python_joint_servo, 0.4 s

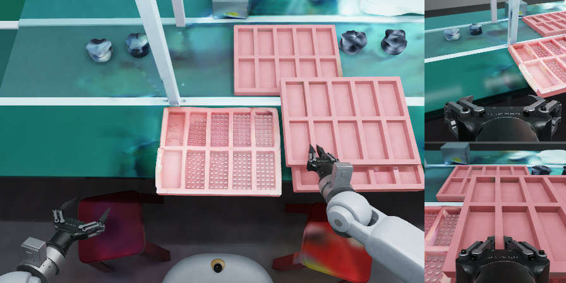R joints -45 17 -30 118 81 -6 41, 495 -306 98, 79 2 -61, 1 -100 -1, 16. L joints 129 -70 -74 -135 -27 30 30, 298 353 152, 77 -19 -60, -26 -96 -3, 102. Camera 157 -12 1016, 36 3 -93, 2 -100 -3
right.servo_j([-0.777, 0.304, -0.527, 2.053, 1.414, -0.105, 0.709])
right.gripper.move(0.016)
left.servo_j([2.259, -1.228, -1.288, -2.355, -0.469, 0.527, 0.519])
left.gripper.move(0.102)

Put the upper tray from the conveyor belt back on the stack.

right.servo_j([-0.884, 0.136, -0.572, 2.134, 1.391, 0.055, 0.655])
right.gripper.move(0.000)
